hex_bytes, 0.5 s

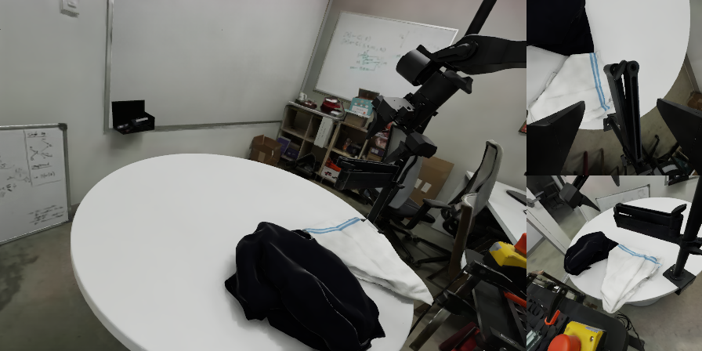R 323 102 601, -22 93 29, -31 -35 88, 86. Camera 403, 11 38 92, 96 -28 0

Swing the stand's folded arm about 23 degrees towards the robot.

7C984087D8107B4785000
